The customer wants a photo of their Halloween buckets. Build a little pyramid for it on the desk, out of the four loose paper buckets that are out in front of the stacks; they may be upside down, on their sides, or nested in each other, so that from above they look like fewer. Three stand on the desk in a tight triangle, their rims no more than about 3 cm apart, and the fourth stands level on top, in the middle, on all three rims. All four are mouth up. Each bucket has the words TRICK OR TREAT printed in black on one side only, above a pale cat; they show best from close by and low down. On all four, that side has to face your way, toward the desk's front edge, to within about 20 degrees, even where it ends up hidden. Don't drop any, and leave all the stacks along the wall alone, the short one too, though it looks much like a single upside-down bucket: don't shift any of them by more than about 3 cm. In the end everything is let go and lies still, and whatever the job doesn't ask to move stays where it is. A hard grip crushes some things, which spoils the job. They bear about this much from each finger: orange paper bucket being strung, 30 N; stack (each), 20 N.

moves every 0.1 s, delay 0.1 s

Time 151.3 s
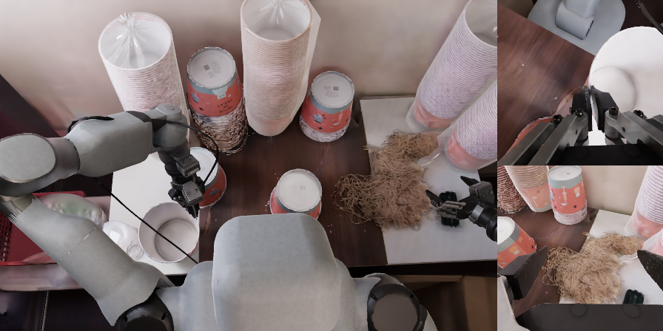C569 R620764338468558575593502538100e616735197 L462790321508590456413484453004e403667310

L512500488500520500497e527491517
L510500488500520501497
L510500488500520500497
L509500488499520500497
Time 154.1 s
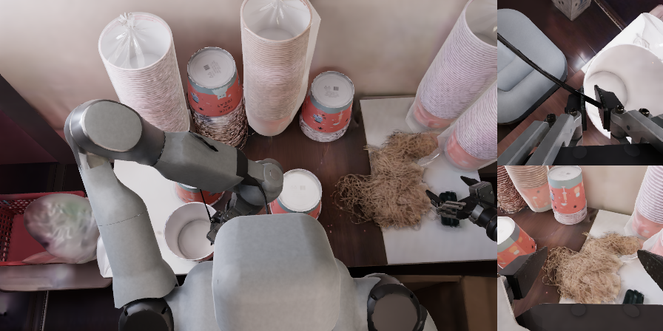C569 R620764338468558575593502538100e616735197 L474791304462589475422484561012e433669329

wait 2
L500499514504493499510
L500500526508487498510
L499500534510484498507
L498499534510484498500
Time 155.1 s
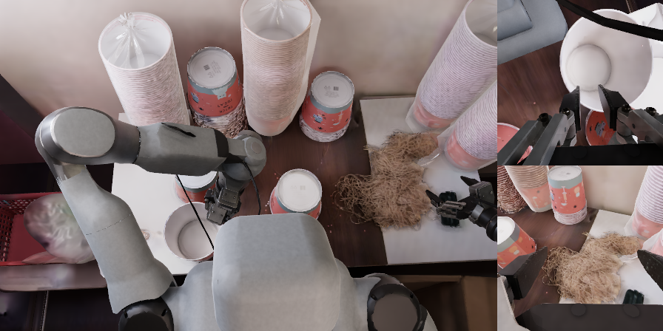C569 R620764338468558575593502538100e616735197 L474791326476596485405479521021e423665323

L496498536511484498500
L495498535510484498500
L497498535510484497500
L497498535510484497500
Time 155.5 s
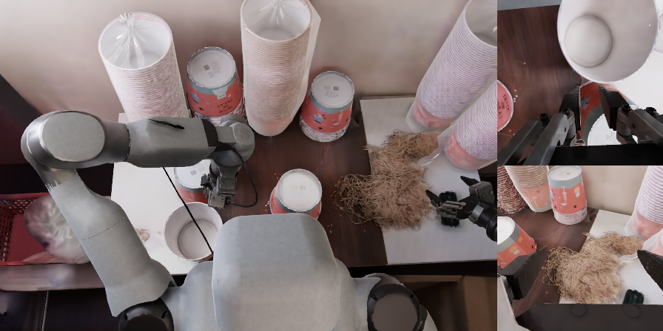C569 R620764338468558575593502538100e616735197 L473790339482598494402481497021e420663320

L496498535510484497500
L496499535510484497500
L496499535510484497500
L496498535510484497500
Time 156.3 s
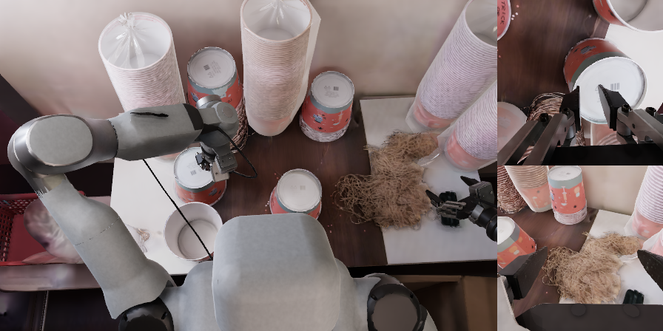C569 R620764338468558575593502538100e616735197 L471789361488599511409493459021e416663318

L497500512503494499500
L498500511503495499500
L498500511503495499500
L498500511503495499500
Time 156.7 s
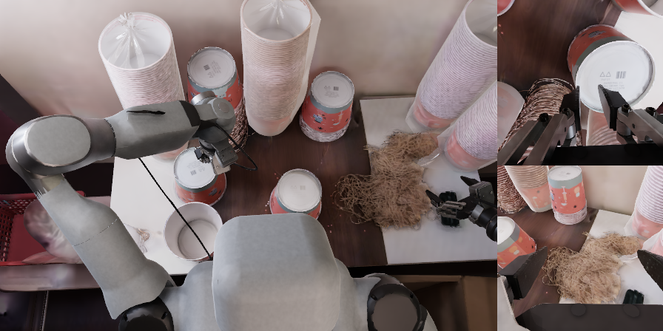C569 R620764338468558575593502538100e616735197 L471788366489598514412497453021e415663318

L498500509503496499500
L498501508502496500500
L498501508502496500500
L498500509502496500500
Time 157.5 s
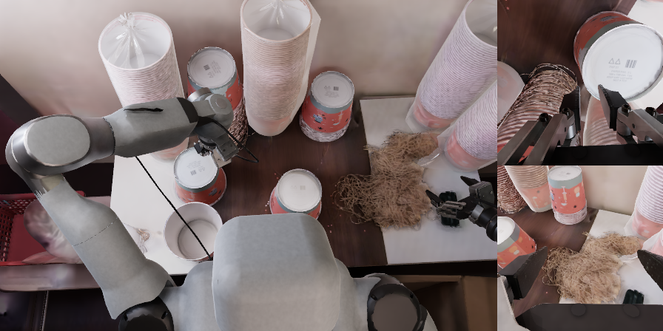C569 R620764338468558575593502538100e616735197 L471788370489598518416500446021e415664318

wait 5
L498513500
L497525500
L497527498
L499522499
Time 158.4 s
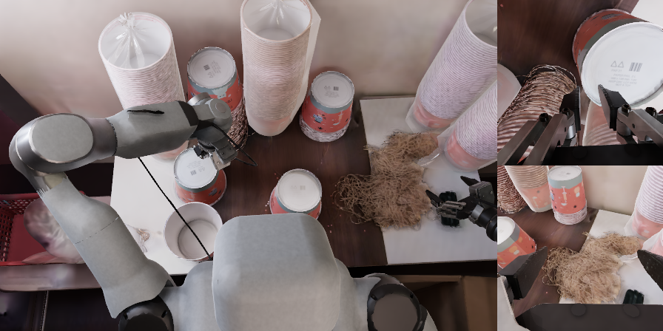C569 R620764338468558575593502538100e616735197 L470795370489598518416500446021e415667320

L500515500
L500512499
L500506500500500500479
L500502501500500500479
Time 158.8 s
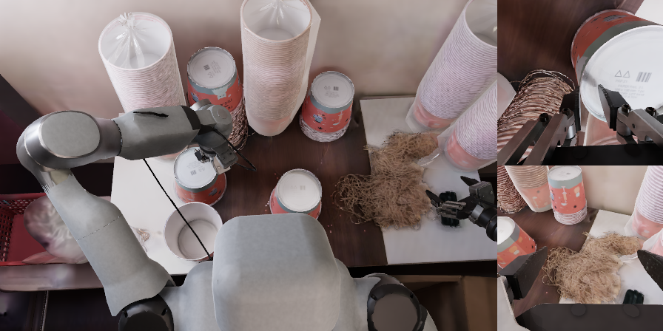C569 R620764338468558575593502538100e616735197 L470800370489598518416500446008e416670322

L500502500499500500487
hold
hold
hold
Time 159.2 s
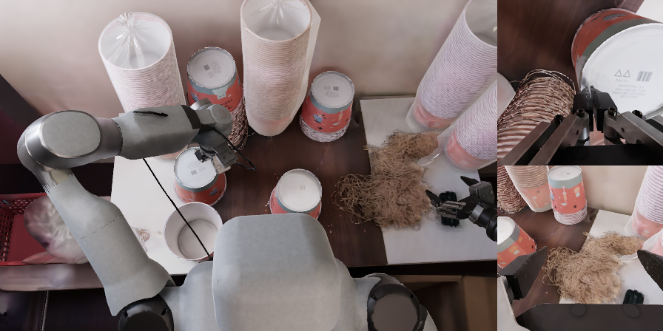C569 R620764338468558575593502538100e616735197 L470800370489598518416500446003e416669322

L501490499
L500480499
L501463502
L502451503
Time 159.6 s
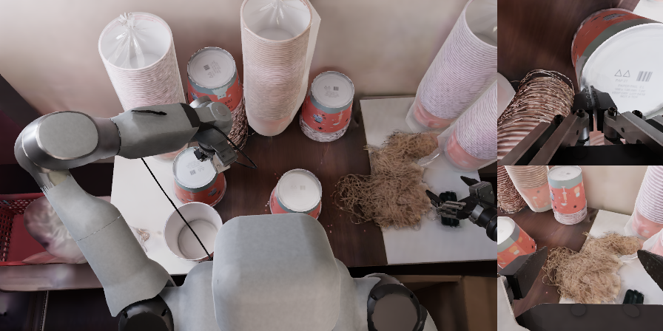C569 R620764338468558575593502538100e616735197 L469791369488598516416499446003e415665319

L503445504
L502445504
L502445504
L502444505
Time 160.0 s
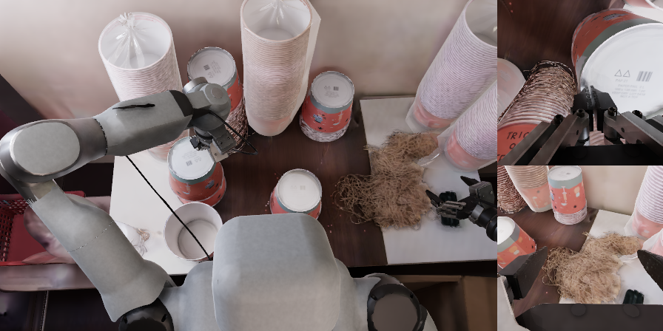C569 R620764338468558575593502538100e616735197 L469773369488598516416499446003e413659312

L502465505
L502485505e503491493
L500497501e503495497
L499497501
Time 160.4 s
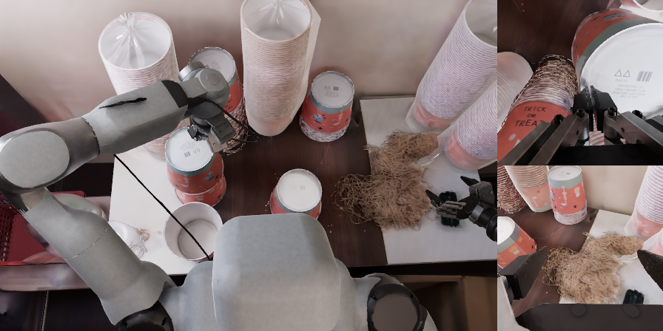C569 R620764338468558575593502538100e616735197 L470765370489598517416500446003e412655308

L500498501
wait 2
L502488500500498492499
L504477499500495484499
L504472501500493481499
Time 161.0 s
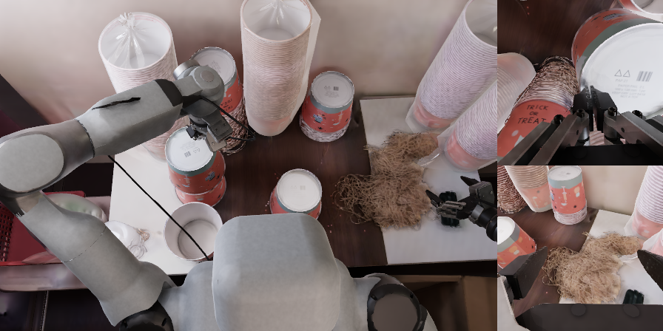C569 R620764338468558575593502538100e616735197 L470761370499599516418508443003e407656304

L505474500500494481499
L504477500500495481499
L503478500501495480499
L504480500501494480499
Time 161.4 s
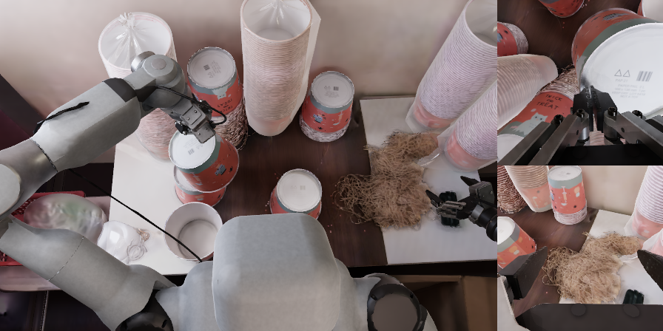C569 R620764338468558575593502538100e616735197 L472751369527595517430532436003e392664293

L504482500500494480499
L504483499500495481499
L503485500500495481499
L503486499500495480499
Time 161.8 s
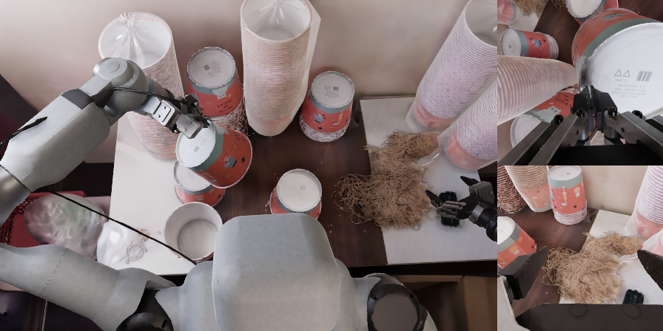C569 R620764338468558575593502538100e616735197 L474745369548585520444547432003e383672285

L502487499499494480499
L503488499499494481499
L503489499500495481499
L503490498500495481499
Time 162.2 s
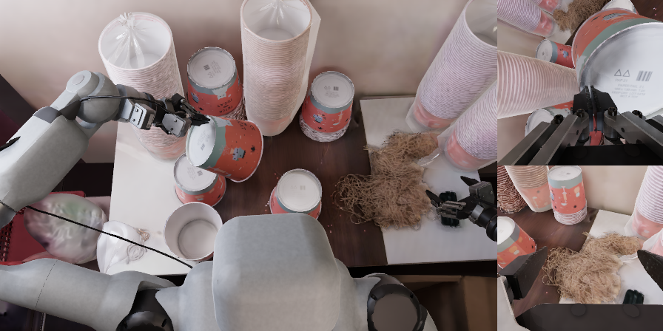C569 R620764338468558575593502538100e616735197 L475739369568569524464560429003e375683276

L502491498499494481499
L503492497499494481499
L503492497499495480499
L502497497499497488499
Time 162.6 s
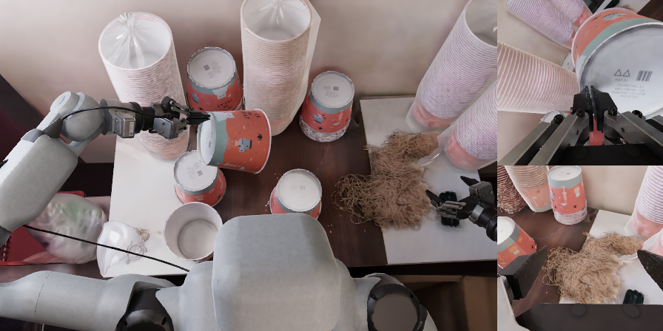C569 R620764338468558575593502538100e616735197 L477734369582548530488567427003e371692269

L501502498499499497499
L502501499
hold
R496499502500499501500e502499502
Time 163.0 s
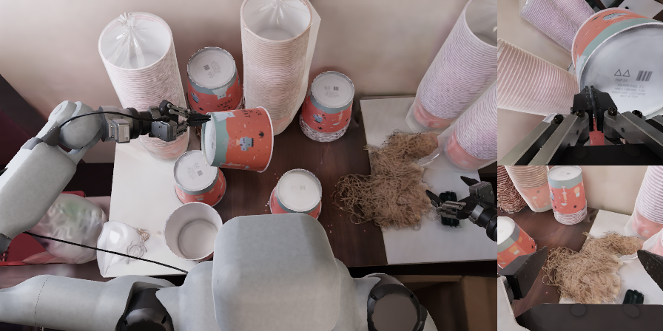C569 R620764338468558575593502538100e616735198 L477735368583546530490567426003e370695267

R484497506501495503500e509495506
R467494511501489507500e518490513
R452491513500484510500e526485521
R440488514500481513500e532480528
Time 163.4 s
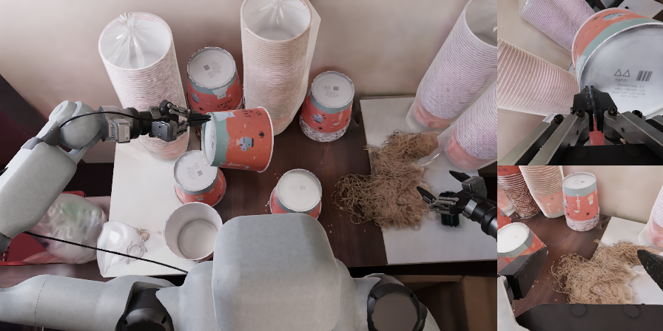C569 R604760342449552569584512553100e624730205 L477735368583546530490567426003e370694267

R430486512500478517500e535477535
R424484507498476519500e537475544
R423482503496476521500e536474552
R424479500494477524500e534474559
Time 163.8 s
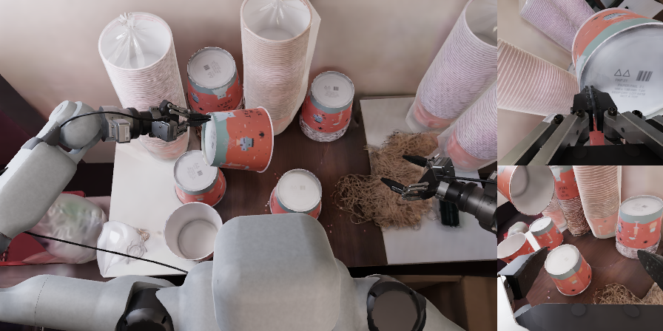C569 R577752345420536549560530574100e636723220 L477735368583546530490567426003e371694268

R428479498492478525500e529475565
R435480498490480525500e524478570
R441482499489483524500e517481572
R448487502487486523500e510484573
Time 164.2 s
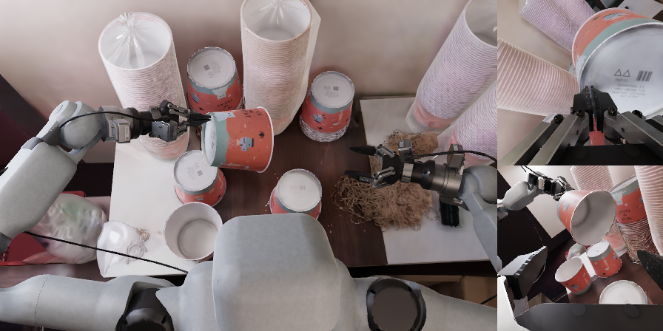C569 R546740346402502519516557580100e646713250 L477735368583546530490567426003e371694268

R454491505486489522500e503489572
R459497508485491519500e497493570
R463502510485493516500e493497564
R468505511487496513500e489498557
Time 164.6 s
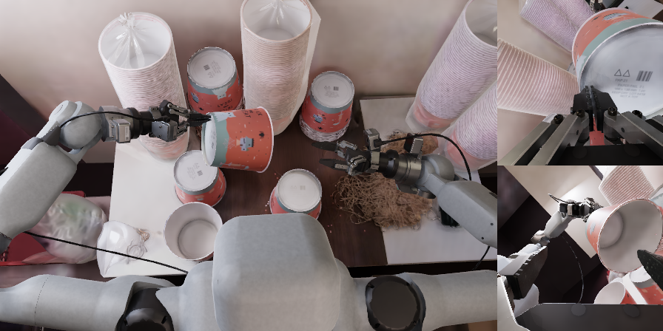C569 R530737349403477510490573568100e645710276 L477735368583546530490567426003e371694268

R473508511489498510500e488500548
R478510508490498507500e488502539
R484509506493499505500e490503528
R491506504496499503500e494502517
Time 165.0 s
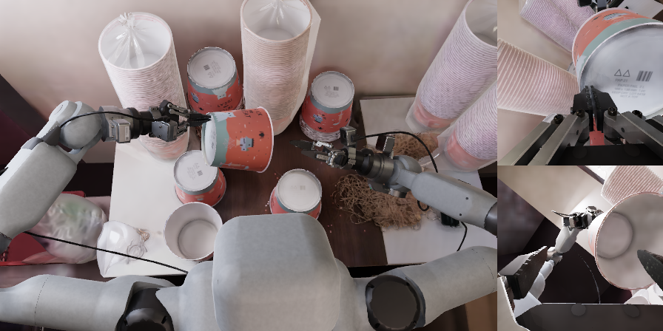C569 R522740353406469511481579558100e642710290 L477735368583546530490567426003e371694268

R497504502e497501507
R500502501
hold
hold
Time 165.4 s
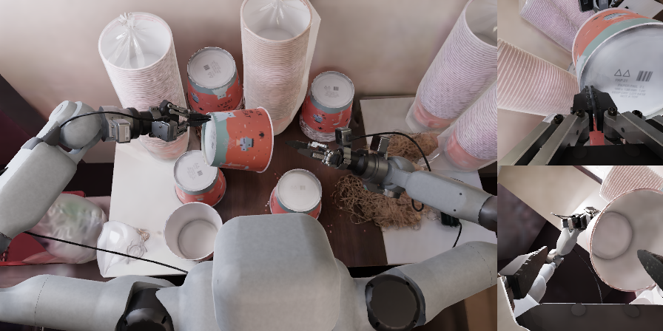C569 R522740353406468511480579558100e641711293 L477735368583546530490567426003e371694268

hold
R491499499499501501460
R484498498499501502460
R484498495499500502460
R487498497499500501460
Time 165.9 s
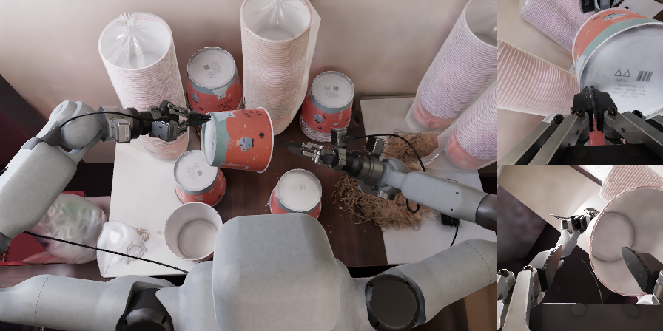C569 R517740352406467512479580557060e640711295 L477735368583546530490567426003e371694268

R488498499500500500462
R489497498500500500474
R493498499500500500489
R494498499e497495507
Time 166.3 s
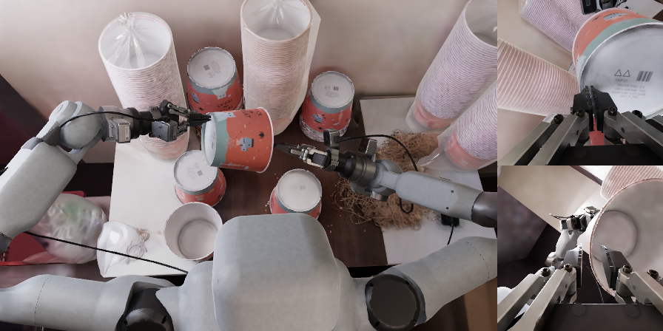C569 R514739352406467513479580557022e639711297 L477735368583546530490567426003e371694268

R494498500e496494508
R494498498
R495498499
R496499499
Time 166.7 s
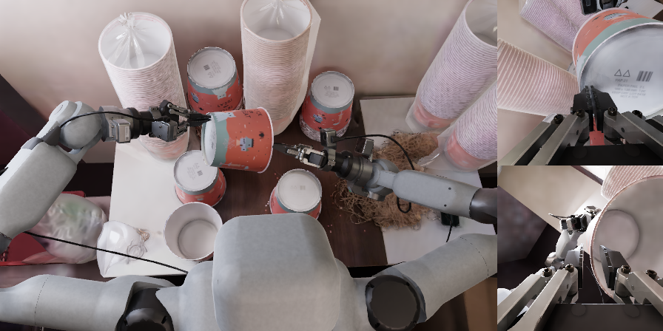C569 R512739352406467513479580557022e638710299 L477735368583546530490567426003e371694268

R496499499500500500477
R497499500500500500477
R498499500500500500487
hold
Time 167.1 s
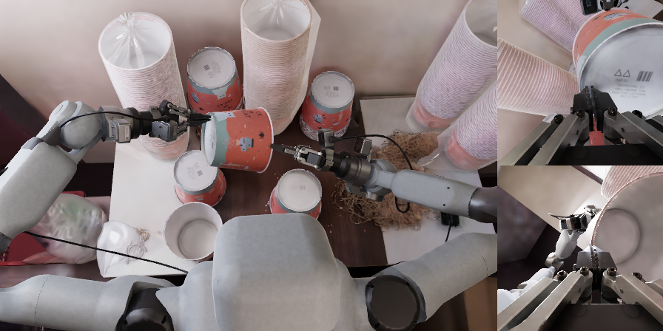C569 R511739352406467513479580556004e638710300 L477735369583546530490567426003e370694267

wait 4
L500500499500500500514
L500500499500500500511
L500500499500500500508
hold
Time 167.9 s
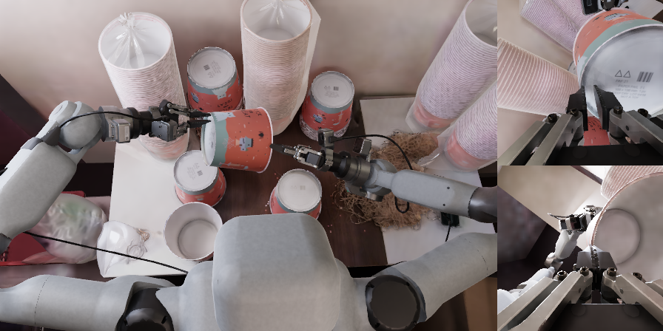C569 R511739352406467513480580556004e638710300 L477735369583546531490567426011e370695267

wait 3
L486495497
L472490495
L474488501
L482489508503499506511
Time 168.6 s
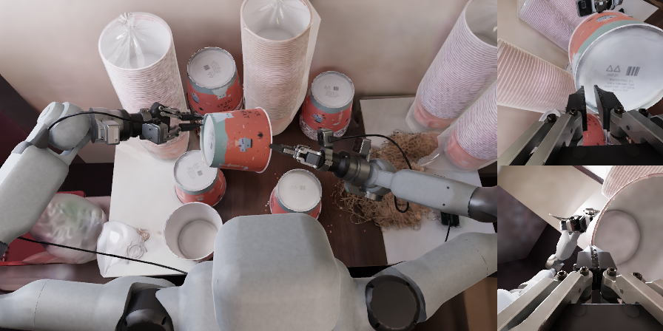C569 R510738352406467512479580557004e638710300 L469733366583548529488566426013e370696265

L485490510504501513511
R503506495506497497497 L488488514506501516508
R505510490513493494497 L492490515506501516500
R506512490516492492497 L496493513506501516500
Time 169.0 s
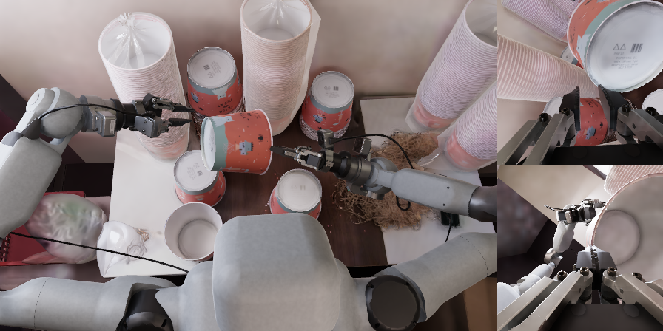C569 R511740349405470505479575563004e638709300 L466731370573561531473566430022e371691267

R506512490515492492497 L497493513506501517500
R506512490515492492497 L499494512506501517500
R505512490515492492497 L500493513507501516500
R505511490515492493497 L500494512506501516500
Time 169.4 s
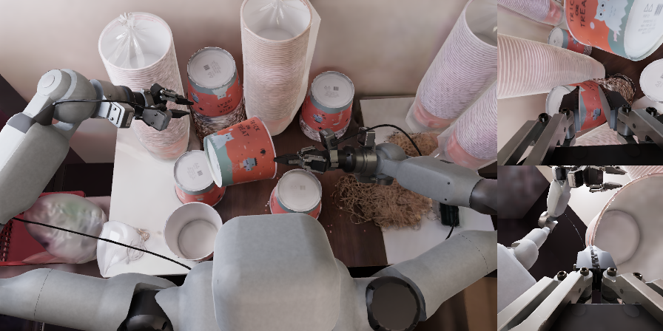C569 R514745343403483485478560577004e637707302 L465729374555576536454563437022e375681273

R506511489515492493497 L501495512506501516500
R506511490516491493497 L501494512506502516500
R506511490516491493497 L501495511506502516500
R505511490515491493497 L501495508504501510500
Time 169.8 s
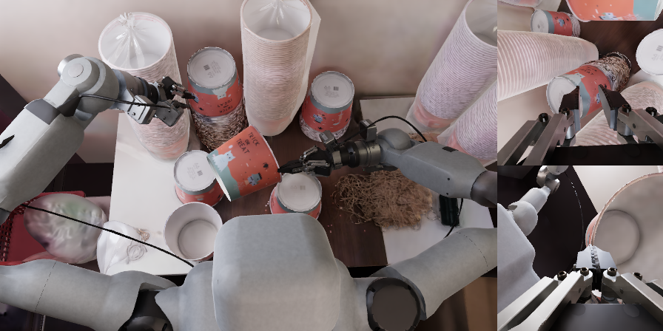C569 R516750339404496472473547584004e636704303 L465729378539583540441556442022e379674277

R506510490515491493497 L501497503502500503500
R505510490515491493497 L499498502
R505510490515491493497 L499498502
R505510490515491493497 L499498503
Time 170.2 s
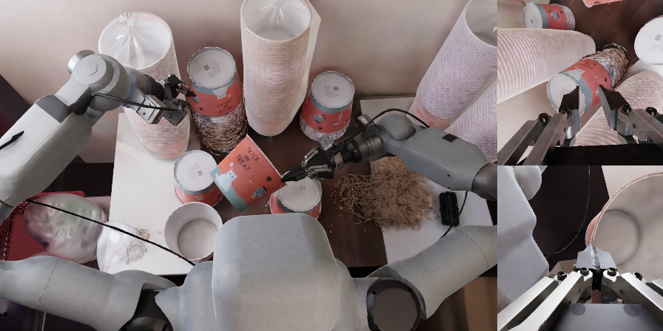C569 R519755334409513461466531589004e635701304 L465728378537584541439555443022e381671278

R505509490516490494497 L499498503
R505509489515490494497 L499498502
R505510488515490493497
R504510488515490493497
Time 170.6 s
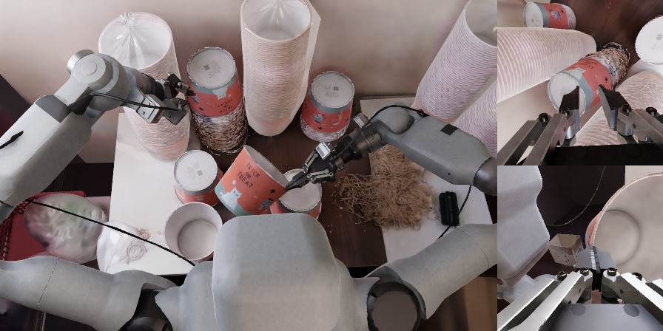C569 R522760330419533452454514588004e634697305 L465728379537583541439555443022e381671278

R503510489515489494497
R503510490515489494497
R504511490515490494497
R503510489514489494497
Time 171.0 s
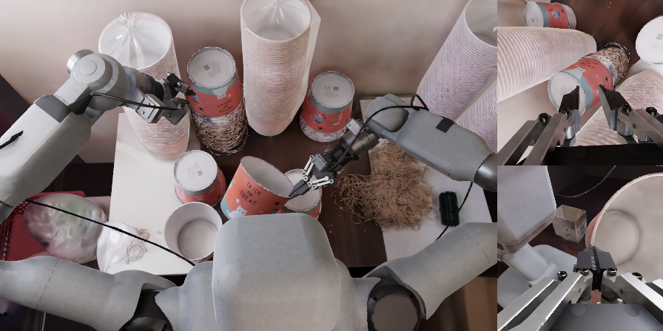C569 R524765326430551450442501582004e633693305 L465728379537583541439555443022e381671278

R503511489514489494497
R502511490515489494497
R502511489515489495497
R501512488514488495497
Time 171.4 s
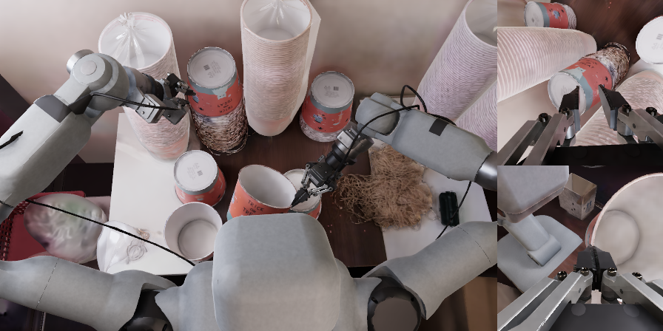C569 R526770322443567452430490571004e631688305 L465728379537583541439555443022e381671278

R501513488514488494497e492483503
R499514489514488494497e491482504
R499515488514488494497
R497517488514489495497
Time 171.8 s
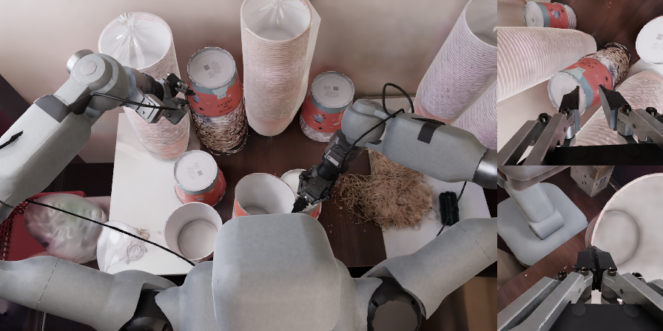C569 R526776319456580460418484556004e628683307 L465728379537583541439555443022e381671278

R495517488514488495497
R495518488514488495497
R495519489514488495497
R496521491514488495497
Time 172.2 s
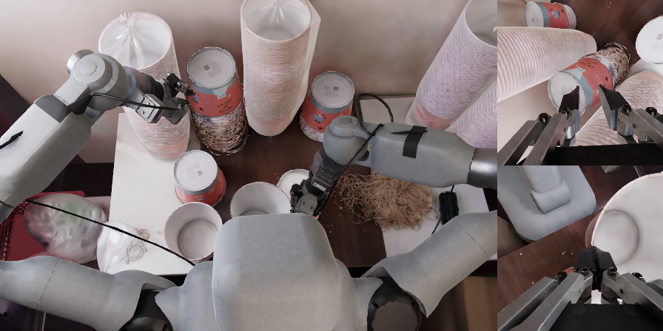C569 R524784316469591472409480538004e623680312 L465728379537583541439555443022e381671278

R495523493514488495497
R495527494512489495497
R495531495511489495497
R497532496506494498497
